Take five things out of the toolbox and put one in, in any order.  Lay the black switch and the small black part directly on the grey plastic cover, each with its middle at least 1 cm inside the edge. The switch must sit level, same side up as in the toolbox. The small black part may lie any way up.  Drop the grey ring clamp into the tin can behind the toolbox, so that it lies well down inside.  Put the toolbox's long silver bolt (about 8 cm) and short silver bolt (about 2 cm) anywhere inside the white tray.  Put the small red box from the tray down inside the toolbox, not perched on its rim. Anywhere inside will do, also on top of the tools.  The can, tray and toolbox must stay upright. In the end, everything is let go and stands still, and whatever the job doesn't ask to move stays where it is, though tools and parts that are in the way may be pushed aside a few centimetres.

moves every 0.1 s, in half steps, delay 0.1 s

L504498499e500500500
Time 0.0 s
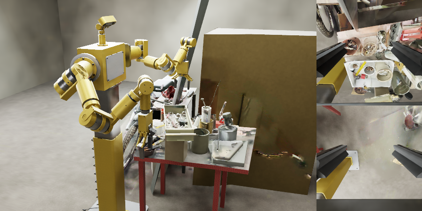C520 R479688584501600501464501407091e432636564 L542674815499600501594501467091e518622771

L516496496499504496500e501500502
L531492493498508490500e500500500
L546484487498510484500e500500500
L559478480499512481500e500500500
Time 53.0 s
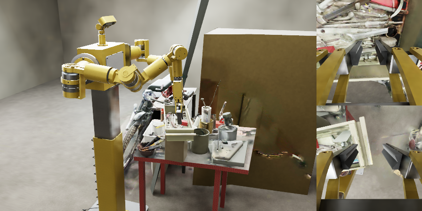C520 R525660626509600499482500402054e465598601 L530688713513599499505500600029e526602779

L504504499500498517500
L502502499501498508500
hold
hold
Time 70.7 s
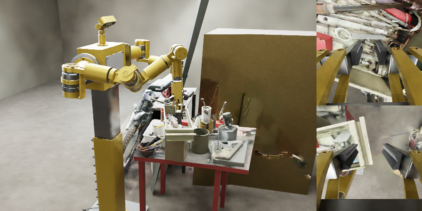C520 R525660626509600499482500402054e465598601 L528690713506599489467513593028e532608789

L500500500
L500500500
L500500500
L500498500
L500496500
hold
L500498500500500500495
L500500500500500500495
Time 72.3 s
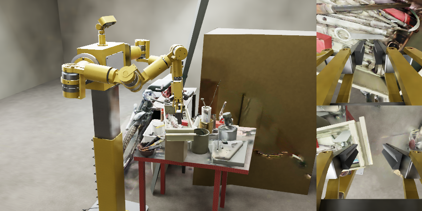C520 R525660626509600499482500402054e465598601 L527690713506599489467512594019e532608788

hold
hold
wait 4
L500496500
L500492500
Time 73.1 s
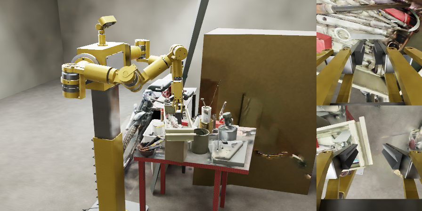C520 R525660626509600499482500402054e465598601 L527690713506599489467512594019e532607788

L500486500
L500482500
L501476497
L501472497
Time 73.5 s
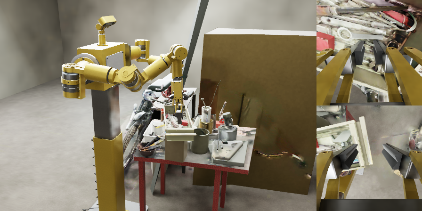C520 R525660626509600499482500402054e465598601 L527687713506599489467512593019e532605788

L499470498
L500470500
L502482499
L502494499
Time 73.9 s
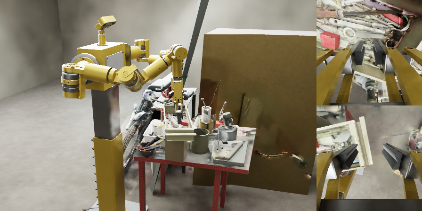C520 R525660626509600499482500402054e465598601 L527682713506599489467512593019e532603788

hold
hold
L500474500
L500450500
L475430503499502498500
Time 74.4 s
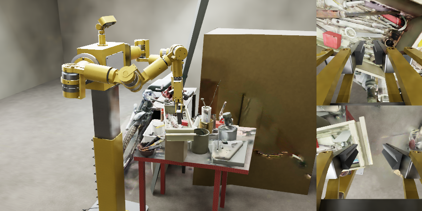C520 R525660626509600499482500402054e465598601 L527679713506599489467512593019e532600787

L450420508501504497500
L413452513503510497500
L385490519505514496500
L375512525507518497500e469512456
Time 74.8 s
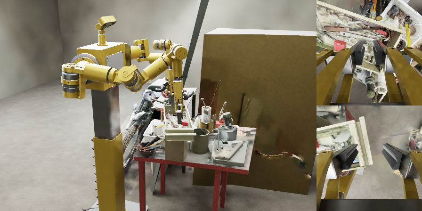C520 R525660626509600499482500402054e465598601 L514667715507599491470511595019e529593784

L376518527509518497500e462516450
L390552532513514500500
L412580539515512499500
L451606542518506502500
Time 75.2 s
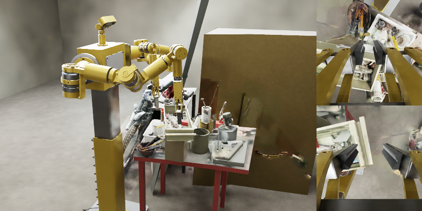C520 R525660626509600499482500402054e465598601 L491674722508600498479504598019e523598776

L483620540518502504500
L498628541518498504500
L501628542518498502500
L505628543518498502500
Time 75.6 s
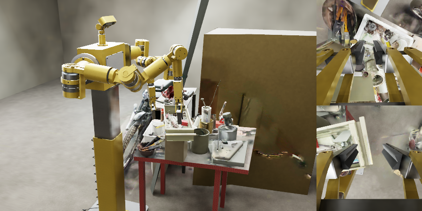C520 R525660626509600499482500402054e465598601 L487699730507599510481492598019e520612774

L509628541516498503500
L514620537510498503500
L519610534
L519590527
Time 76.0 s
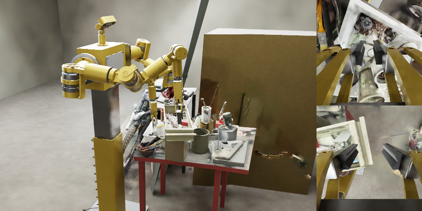C520 R525660626509600499482500402054e465598601 L490723736506598517481484597019e518625777

L517572523
L513554517
L507542514e492532514
L504534511e492528512
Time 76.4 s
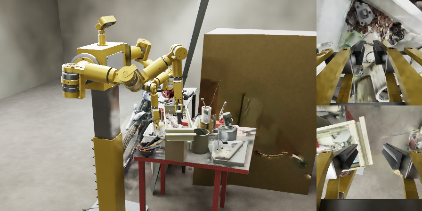C520 R525660626509600499482500402054e465598601 L493737740506598518481484597019e518633782

L497534510
L500520506
L500506504
hold
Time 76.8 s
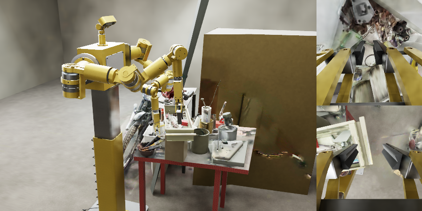C520 R525660626509600499482500402054e465598601 L494742741505598518480483597019e517637783

hold
hold
L500500500500500500514
L500500500500500500512
L500500500500500500509
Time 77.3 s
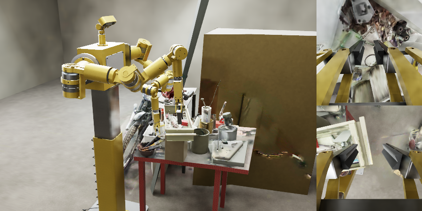C520 R525660626509600499482500402054e465598601 L494742741505598518480483597029e517637783

hold
hold
hold
L494480496
L490458491
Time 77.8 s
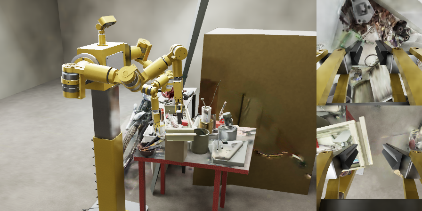C520 R525660626509600499482500402054e465598601 L493741741505598518480483596029e518635782

L487432483
L482416479
L483418477
L484428480
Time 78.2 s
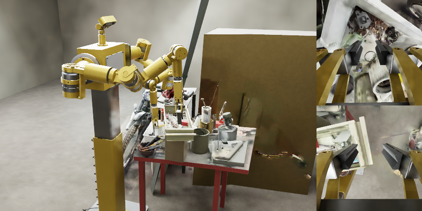C520 R525660626509600499482500402054e465598601 L490728739505598519480483596029e518630780

L490448485
L493462488
L495480493
L499494496
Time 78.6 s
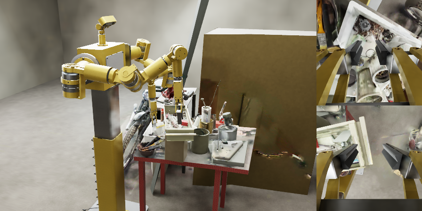C520 R525660626509600499482500402054e465598601 L488719736505598518480483596029e518625776

hold
hold
hold
hold
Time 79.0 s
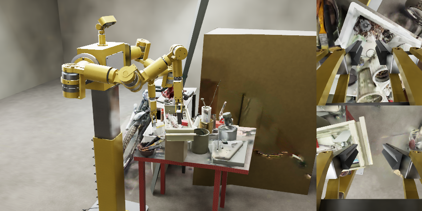C520 R525660626509600499482500402054e465598601 L488718736505598518480483597029e518625776

hold
hold
hold
hold
